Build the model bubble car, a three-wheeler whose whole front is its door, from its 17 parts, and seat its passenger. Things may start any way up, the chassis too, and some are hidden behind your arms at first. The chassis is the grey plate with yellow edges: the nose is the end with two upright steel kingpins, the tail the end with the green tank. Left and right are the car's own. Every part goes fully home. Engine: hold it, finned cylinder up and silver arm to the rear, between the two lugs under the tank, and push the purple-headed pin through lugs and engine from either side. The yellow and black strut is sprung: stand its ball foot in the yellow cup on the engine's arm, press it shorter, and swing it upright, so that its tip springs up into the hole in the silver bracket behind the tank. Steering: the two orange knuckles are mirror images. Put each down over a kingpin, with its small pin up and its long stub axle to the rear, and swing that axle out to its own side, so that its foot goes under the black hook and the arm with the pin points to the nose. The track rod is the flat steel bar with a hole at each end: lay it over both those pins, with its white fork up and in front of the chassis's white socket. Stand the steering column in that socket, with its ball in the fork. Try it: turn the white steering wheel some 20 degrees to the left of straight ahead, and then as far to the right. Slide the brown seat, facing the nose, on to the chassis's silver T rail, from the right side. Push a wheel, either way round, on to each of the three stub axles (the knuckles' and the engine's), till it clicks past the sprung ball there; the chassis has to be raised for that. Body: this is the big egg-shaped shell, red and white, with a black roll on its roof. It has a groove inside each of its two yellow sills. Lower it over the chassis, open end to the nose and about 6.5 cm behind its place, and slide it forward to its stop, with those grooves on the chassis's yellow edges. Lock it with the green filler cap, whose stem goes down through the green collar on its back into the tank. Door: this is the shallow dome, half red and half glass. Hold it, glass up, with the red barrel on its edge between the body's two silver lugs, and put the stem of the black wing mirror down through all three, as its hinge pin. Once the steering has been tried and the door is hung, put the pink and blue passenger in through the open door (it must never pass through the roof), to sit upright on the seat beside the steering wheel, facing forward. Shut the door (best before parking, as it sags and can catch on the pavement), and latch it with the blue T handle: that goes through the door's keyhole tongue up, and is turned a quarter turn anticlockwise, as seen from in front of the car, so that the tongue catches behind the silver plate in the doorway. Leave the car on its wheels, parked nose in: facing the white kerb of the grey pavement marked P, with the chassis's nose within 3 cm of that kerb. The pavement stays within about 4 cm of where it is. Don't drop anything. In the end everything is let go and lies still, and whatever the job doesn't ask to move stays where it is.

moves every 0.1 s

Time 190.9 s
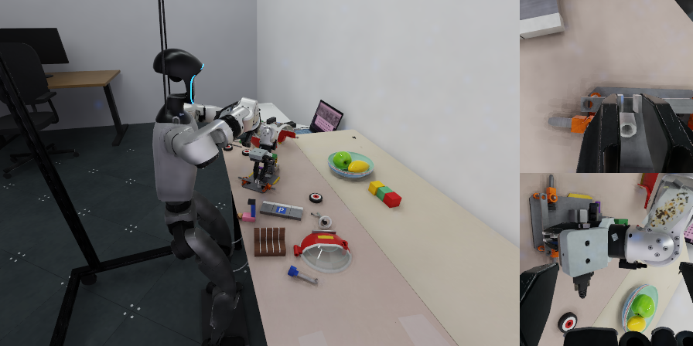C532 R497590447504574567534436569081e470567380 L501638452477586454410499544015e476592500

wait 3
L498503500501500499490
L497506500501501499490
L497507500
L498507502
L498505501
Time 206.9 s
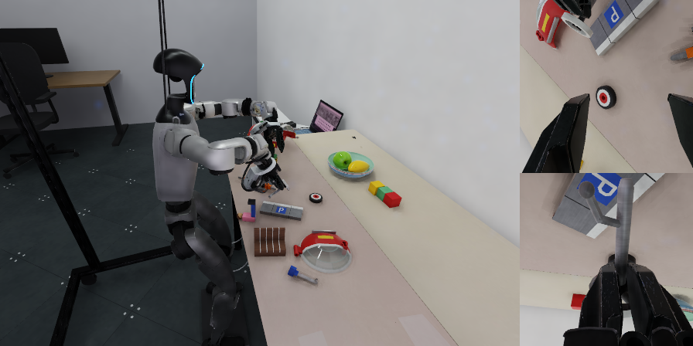C532 R522628424550587506468512594007e481575385 L519613457518573434452565558054e473585507

R504491511490483487493
R505491512491483486493
R505491513491483486493
R505491514491483485493
R505491517492484484493
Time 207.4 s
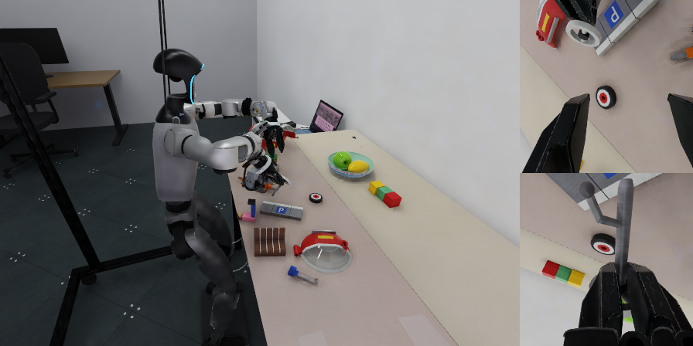C532 R522626429562578507449534579007e483575387 L519613457518573434452565558054e473585507

R505491518493484484493
R504491521494484483493
R503491522495484483493
R502490526497485482493
R501490526499486483493
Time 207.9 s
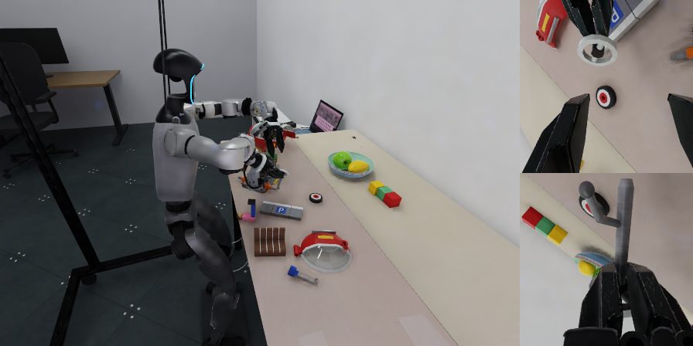C532 R523625437575564516442553561007e486578390 L519613457518573434452565558054e473585507

R501491522501490487493
R500491518503493490493
R499491517504495492493
R498492516505495493493
R499492514504496494493e502508502
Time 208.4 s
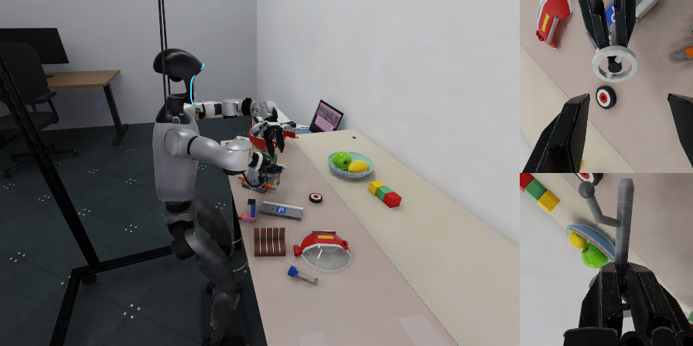C532 R522624443580555525442560556007e488580393 L519613457518573434452565558054e473585507

R499493512504496494493e502508502
R500491513504496494493
R501490512504496493493
R499492512504496495493
R500492509504498496493
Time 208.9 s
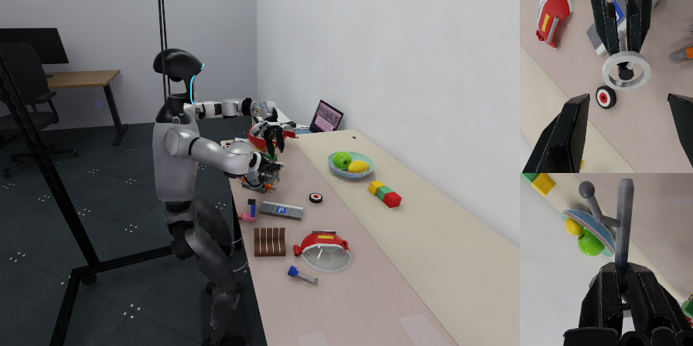C532 R521624447582550529443562554007e489583394 L519613457518573434452565558054e473585507

R501493506503499497493
R501494505503499498493
R501494504503499499493
R501494504503499499493
R501494504503500499493
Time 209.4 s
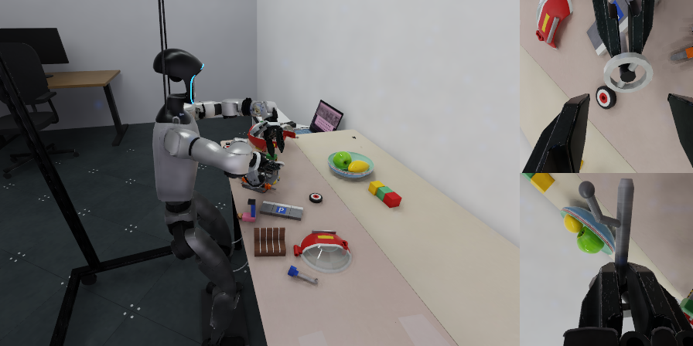C532 R521623448582549530443562554007e489583394 L519613457518573434452565558054e473585507

R501494503503500498493
R501495502
R500497502
hold
hold
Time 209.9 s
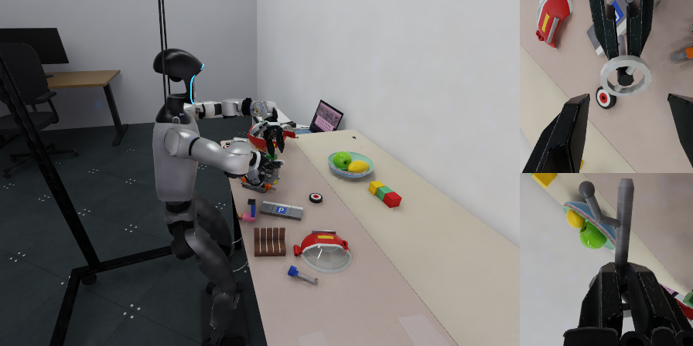C532 R521622448582547531444562555007e489583394 L519613457518573434452565558054e473585507

hold
hold
L501505495
L502510490
L503510492500500501500
L503513495
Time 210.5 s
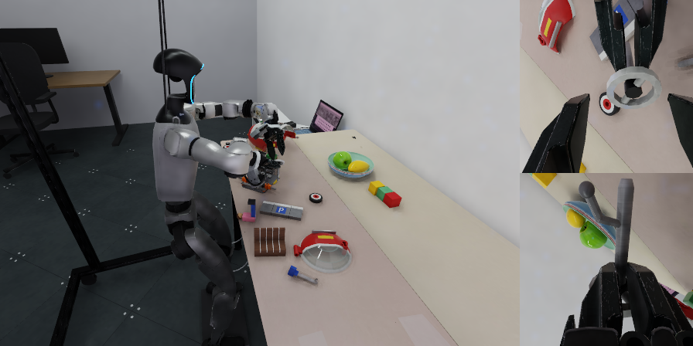C532 R521622448582547531444562555007e489583394 L520615454517572433452566558054e474586505

L503512496
L502512496501499502500
L501511496
L501510497
L501510497
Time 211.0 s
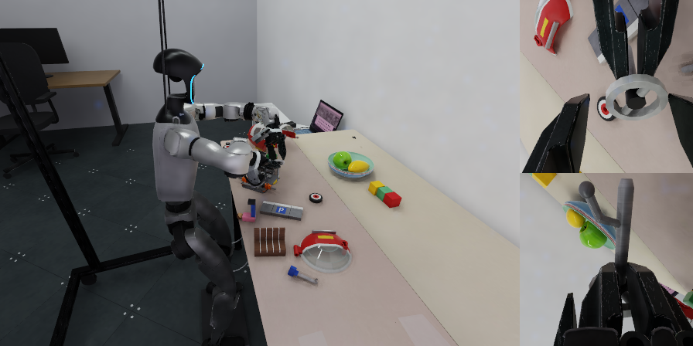C532 R521622448582547531444562555007e489583394 L521617452516572433451565558054e475587503

L501510497
L501510497
L501508499501499501460
L501506501501499501460
L501504501500500500460
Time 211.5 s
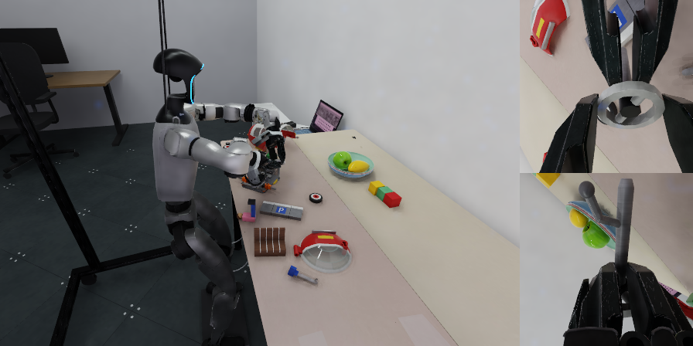C532 R522622448583546531445562556007e489583394 L521619451516573433451565558041e476588502

L500503500500500500460
L500503500500500500460
L500503500
L501503501
L501503501
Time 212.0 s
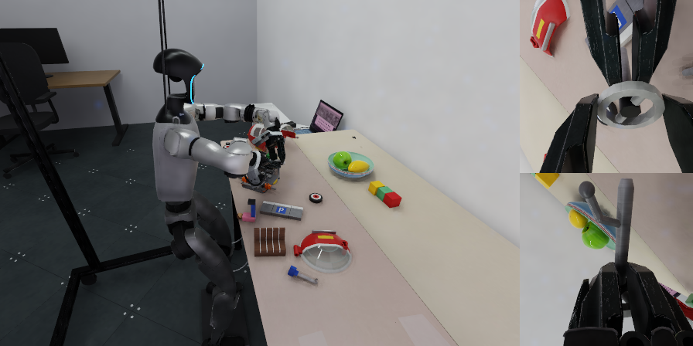C532 R522622448583547531445562555007e489583394 L521620451516572433451565558041e476588502

L500502500
hold
hold
R500499501500500500514
R500499501500500500511
R500499500500500500507
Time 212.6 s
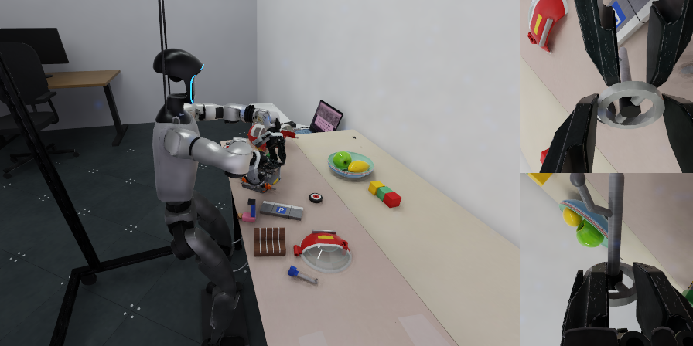C532 R521622449582548533443561554017e489583395 L521621451517573433450564558041e476589502

R503499496 L499498500
R503500497 L499498499
R502500498 L499499500
R497497496
R492495495 L500498500
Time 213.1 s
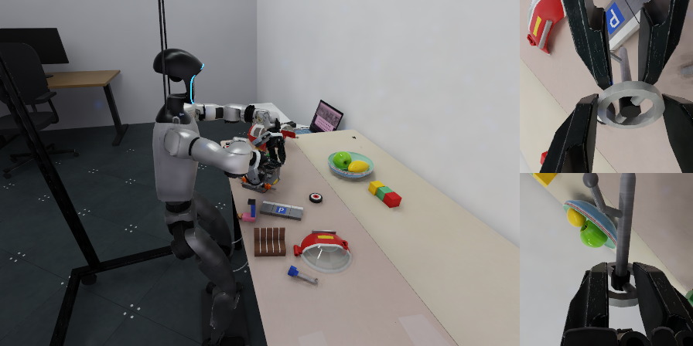C532 R521621448583547531444562555017e489583394 L521621451516573433450564558041e476589502

R489495495
R492498497
R494498497
R493497497
R492497497
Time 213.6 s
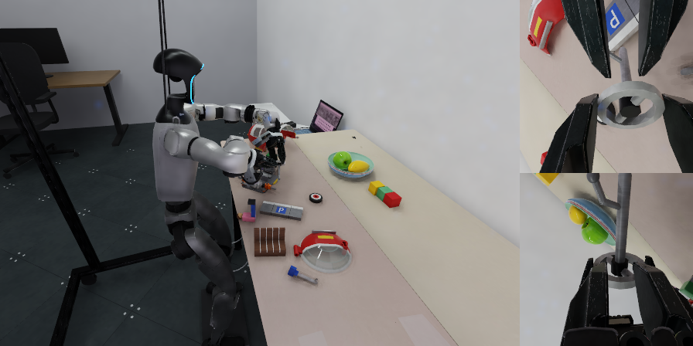C532 R518619447583546532444562555017e488582393 L521621451516573433450564558041e476589502

R492497497
R492498496
R495499497
R497501498
R499501499
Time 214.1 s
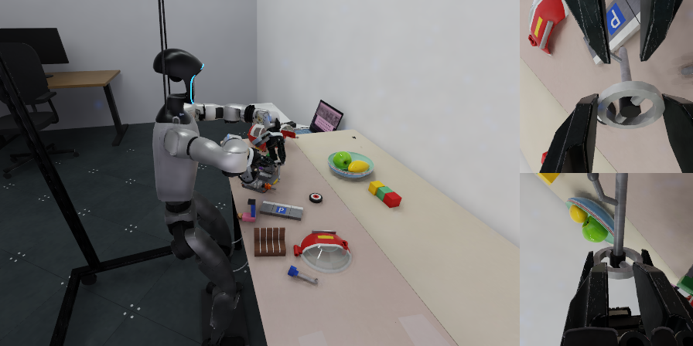C532 R515618446583547532444562555017e488581392 L521620451516573433450565558041e476588502

R499501499
R499502499
R499502499
R499502499
R499502499
R499502499
R499502499
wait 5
R495501502502500504540 L502498500
R491503505503500508540 L503496501
R483505508506500514540 L498500506505505498490
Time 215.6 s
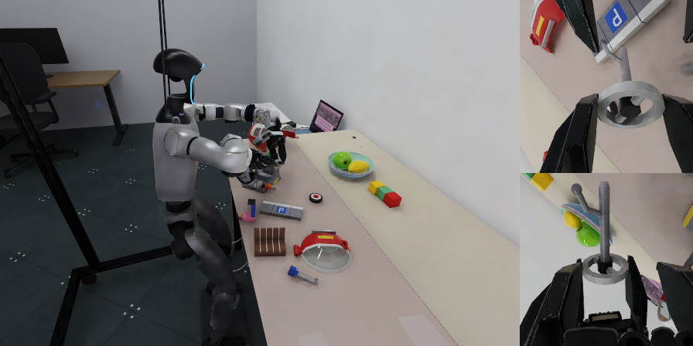C532 R513620446579552532440558556056e488581392 L522619451516573433451564559041e476588502

R478504512509500517532 L491505510510511495490
R474503513509500520519 L485509512514515493490
R474502513508501521507 L483513515516516493490
R473501512507501521500 L482513515516516493490
R472501510506501522500 L482513516516516493490
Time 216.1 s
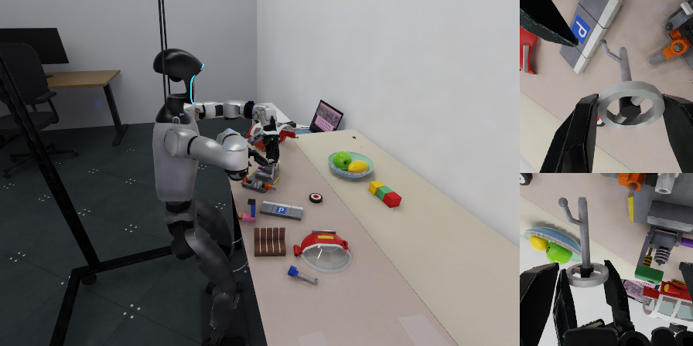C532 R502622450562569537427533560081e488579393 L516622456511583445472556578041e475585504

R471498508505500522500 L483513518516516493490
R471495506504499523500 L484514519516516494490
R472490504504497522500 L485513521517516494490
R472486502504496522500e493492492 L485513522517516494490
R478477495504492519500e485489483 L490509515512510496490
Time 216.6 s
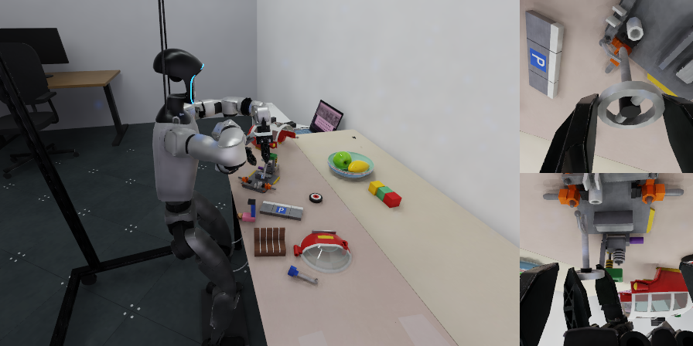C532 R490618452536583543419505559081e485574391 L509625464508592462497539592041e474583507

R483471490505489516500 L495507508506505499490
R490474490504490510500 L499504503
R493481489503491507500 L500503503
R496485488502494504500 L501503502
R500487486502496502500 L501503502
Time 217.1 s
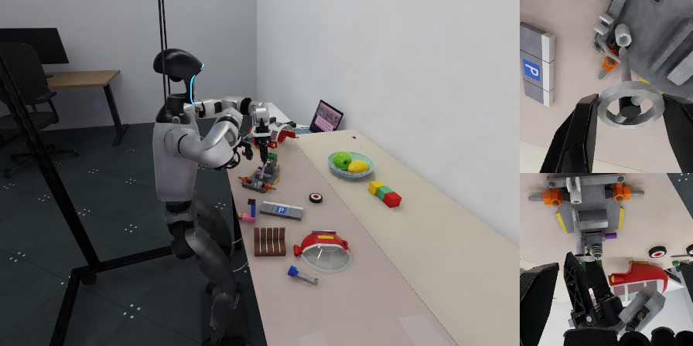C532 R486609446520584549413492549081e477570383 L509626465508593464500536593041e473583507

R500489489502496502500 L501502502
R502491490501497501500
R503492493
R503493494501499501500
R502494494502499501500
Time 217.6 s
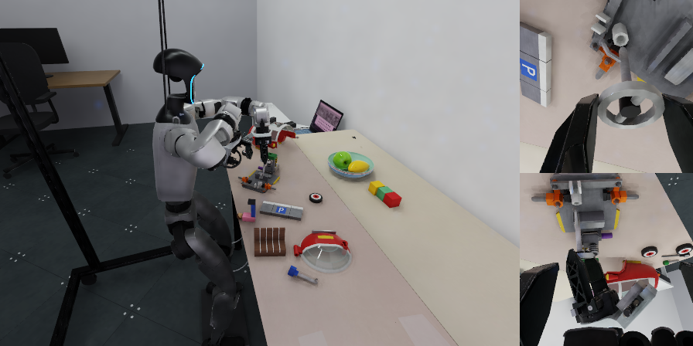C532 R486606442517584551411491545081e473569381 L509626466508593465499535594041e473583507

R502494493
R503494494501499501500
R503495497
R503497499
R502498500
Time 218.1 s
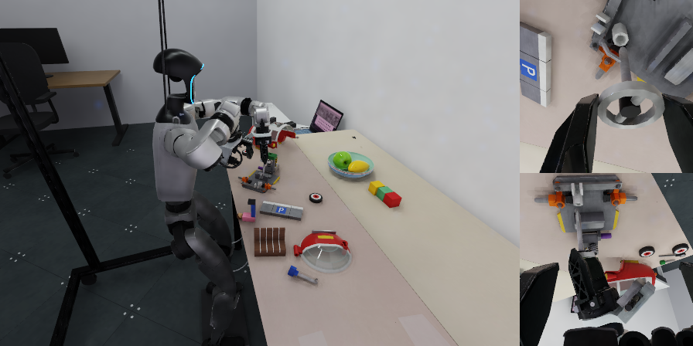C532 R486605440515584551410490543081e471569380 L509626466508593465499535594041e473583507

R502498501
R502498501
R502498501
R501499501
hold
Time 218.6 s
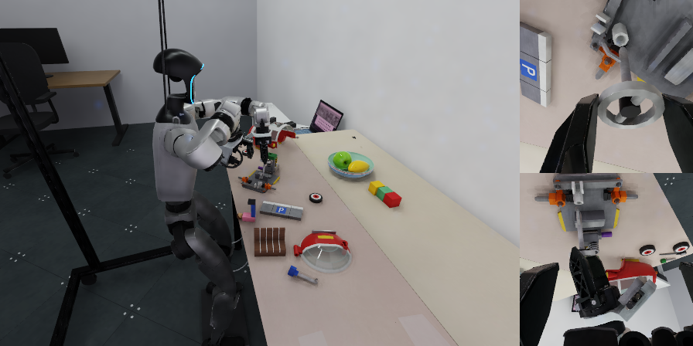C532 R487604440515584552411489543081e471569380 L509626466508593465499535594041e473583507

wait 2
L499503499500503498490
L498506498499506497490
L498505497499505497490
L498502498499503499490
L499500498
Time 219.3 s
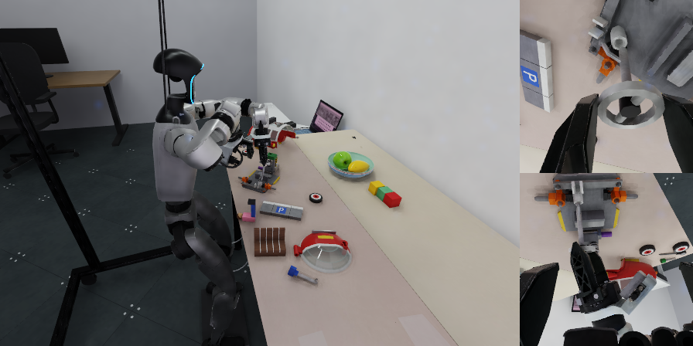C532 R487604440515584552411489543081e471569380 L508628465508593464505535593041e473584507

hold
hold
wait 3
L499500499
hold
hold
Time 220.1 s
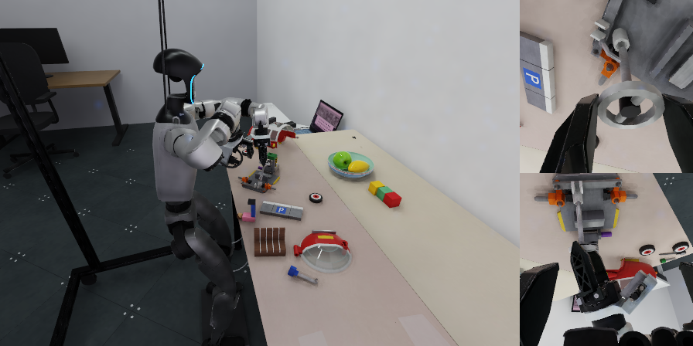C532 R487604440515584552411489543081e471569380 L508628465508593464506536593041e473584507

hold
hold
L499501500
L499503499
L499504498
L500504498
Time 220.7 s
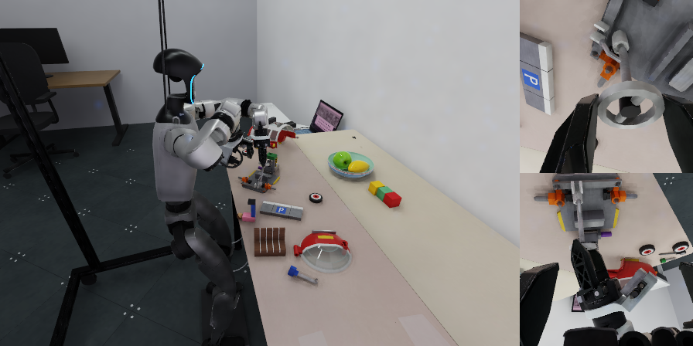C532 R487604440515584552411489543081e471569380 L507629465508593464505536593041e473585507

L500505497
L500505498
L499506497
L499507497
L499506498
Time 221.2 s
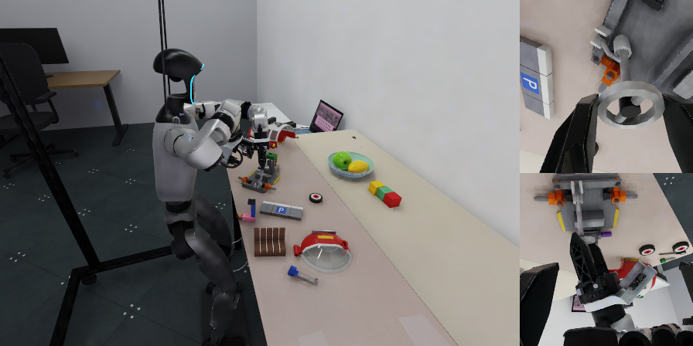C532 R487604440515584552411489543081e471569380 L507631464508593463505536593041e473586507

L499506498
L499507498
L499506498
L500504499
hold
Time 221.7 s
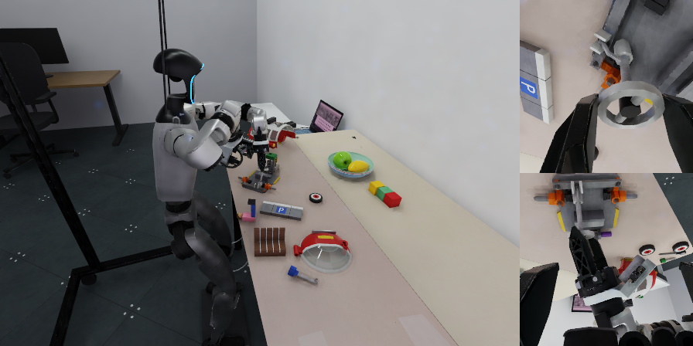C532 R487604440515584552411489543081e471569380 L507633463508593463505536593041e473587507

hold
hold
L500501500502494502490
L501500501503488504490
L500500501503483507490
L500501501504482507490
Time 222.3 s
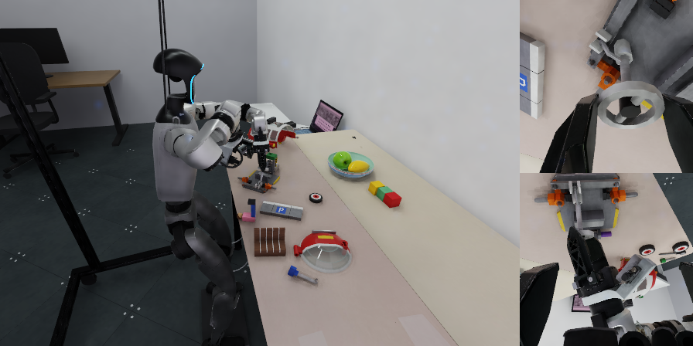C532 R487604440515584552411489543081e471569380 L507633463508594467491534594041e473587507

L500500501504482507490
L500500501504482507490
L500501501504482508490
L500500501504482507490
L500500501503488505490
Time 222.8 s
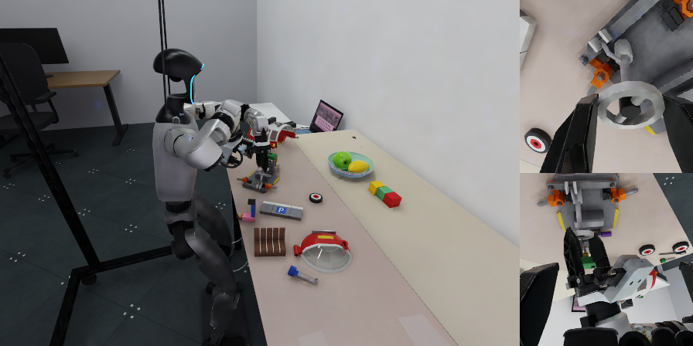C532 R487604440515584552411489543081e471569380 L507633463506596474465527590041e474586507

L500500501501494502490
hold
hold
hold
L500500501499507497490
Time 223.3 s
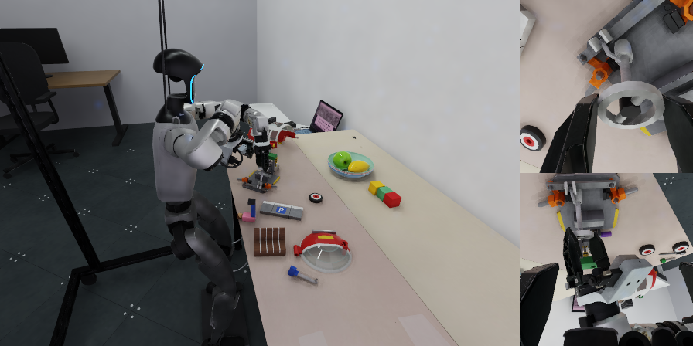C532 R487604440515584552411489543081e471569380 L506633463506596474462526589041e474586507

L501500501498514494490
L501500500497519492490
L501501500497520492490
L500500501496520492490
L500500500496521492490
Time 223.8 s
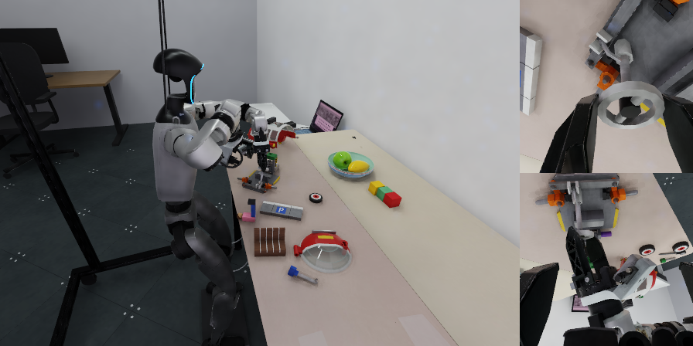C532 R487604440515584552411489543081e471569380 L507633463508594467490533594041e473586507

L500500500496521492490
L500500501496520492490
L500500501496520492490
L500500501497520492490
L500500501497521492490
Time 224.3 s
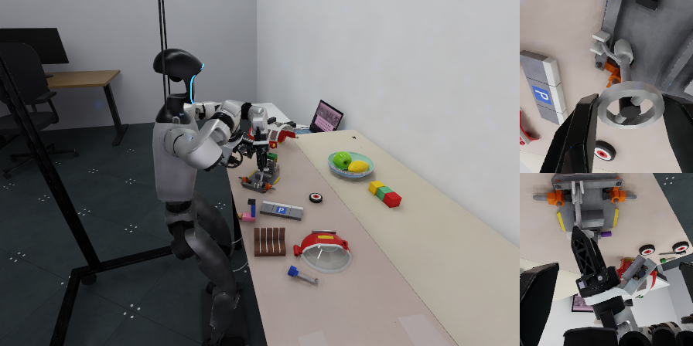C532 R487604440515584552411489543081e471569380 L507633463508591459523539589041e474587507

L500500501497520492490
L500501500498513495490
L500501501500506497490
hold
hold
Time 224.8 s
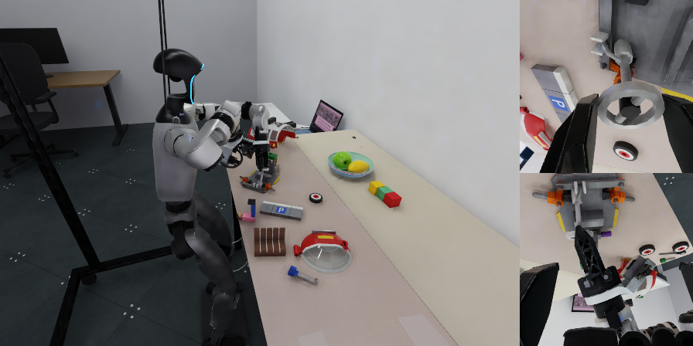C532 R487604440515584552411489543081e471569380 L507633463507589455538539584041e474588506

hold
L500501501501494502490
L501501501502488504490
L500500500503484507490
L500500500503483507490
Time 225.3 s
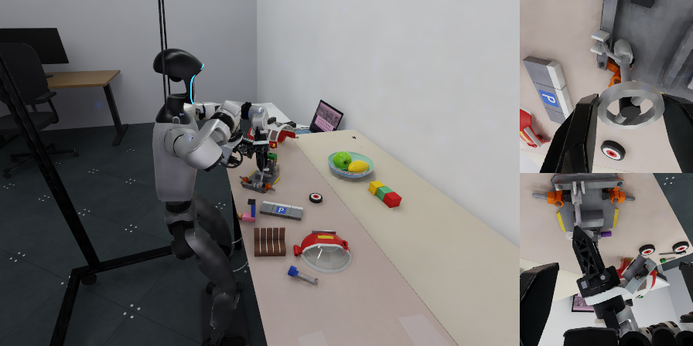C532 R487604440515584552411489543081e471569380 L507633463508591458525539589041e474587507

L500500500503483507490
L500500500503482507490
L500500500503483507490
L500500500503482507490
L500500500502488505514
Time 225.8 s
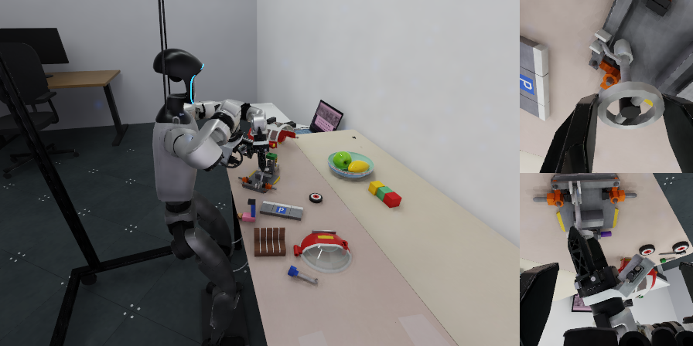C532 R487604440515584552411489543081e471569380 L507633463509593465499536593041e473586507

L500500500501494503511
L500500500501498501509
hold
hold
L499498498
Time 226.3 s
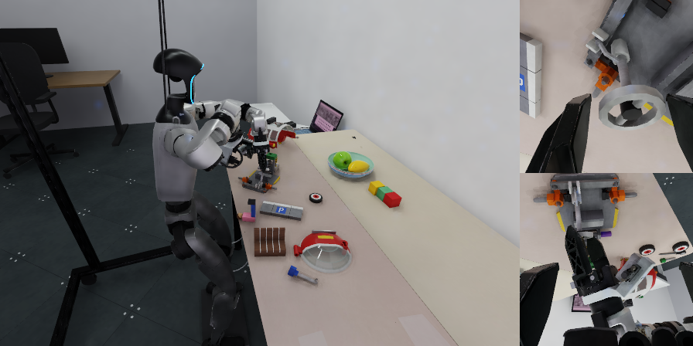C532 R487604440515584552411489543081e471569380 L507633463509594467495534594051e473586508

L499487503
L498475509
L497480507
L497491502
L498499499
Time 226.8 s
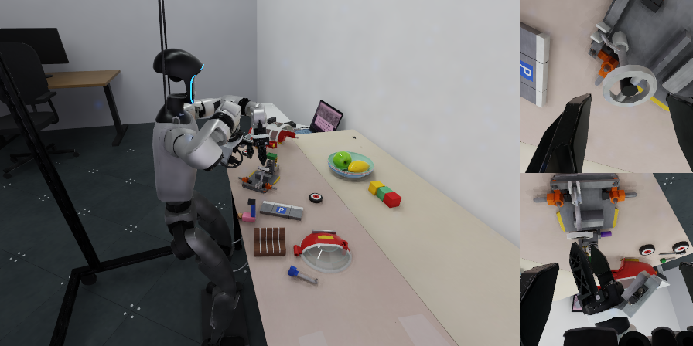C532 R487604440515584552411489543081e471569380 L507627465509594466494534594051e472582509

hold
hold
hold
R504500503503503501471 L502502514498498499510
R507499506506506503471 L504504527496495497510
R511499509508509504483 L504505538497491494506
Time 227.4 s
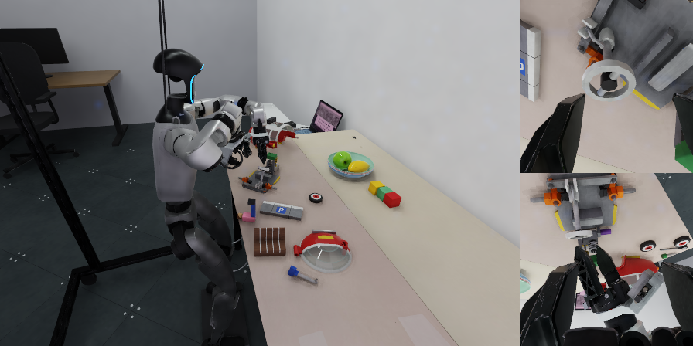C532 R487604441514582555413484546054e471570379 L507628471512593464490537592060e469583513

R514498510509510505500 L502504539498490492500
R515499510509511505500 L500503536498490491500
R515499510509511506500 L497503535501490491500
R514500510510511506500 L494503536504489492500
R513500509509511506500 L492504535506490493500
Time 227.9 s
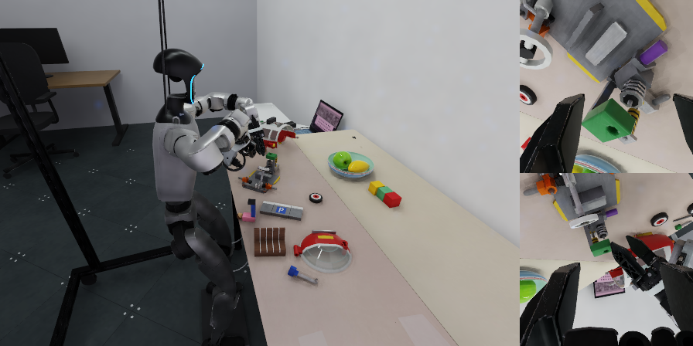C532 R493605445516576562423470557052e472571380 L505630489528591469478537590061e456582523

R513500509509511506500 L489507534507490496500
R513500509509511506500 L486509534509490498500
R512501509509511507500 L485510532509490500500
R512502508508511507500 L484511533510489502500
R512502508508511508500 L481513535511488504500
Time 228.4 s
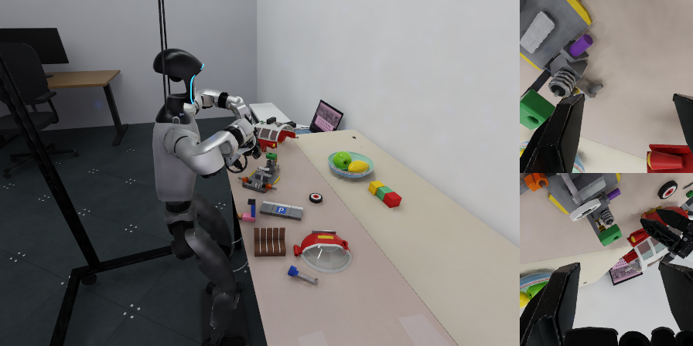C532 R498607449519571568437455564052e473573380 L499632504533593486464526590061e446580527

R511502507508511508500 L482512533510489505500
R511503507508511508500 L481512534510489505500
R511503508508512509500 L480511536511489506500
R509502507507510507500 L482510534510489506500
R509503506508511508500 L481508533510489506500
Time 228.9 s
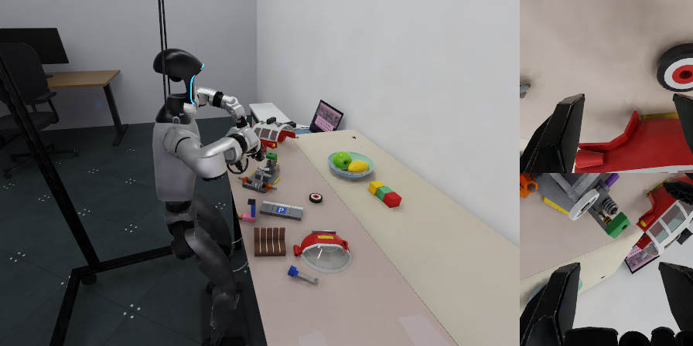C532 R502609452522566572455441567052e475576380 L492636517527596504449511585061e440579528

R509504506508511509500 L479508536511488507500
R507503507507509508500 L481506534510489506500
R508503507508511509500 L488505520506494504500
R509505507508513511500 L493504511503496502500
R509507508509515514500 L495504506502498502500
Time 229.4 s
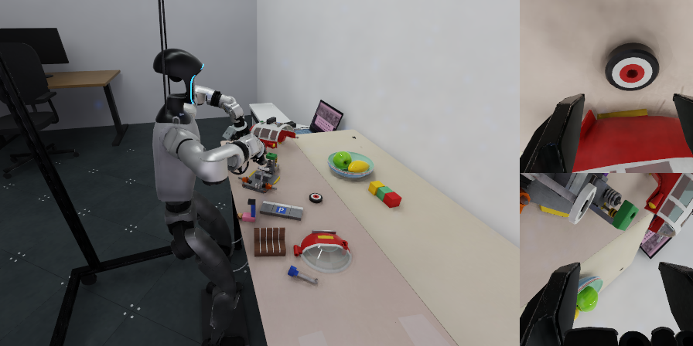C532 R506613454525562575478429567052e477579381 L487637526521597515441501580061e438578528

R508506509509514514500 L496503505
R508506508509515514500 L496503504
R507506507509514514500 L497503504
R506505508510514515500 L497503503
R504505509510513515500 L498502502
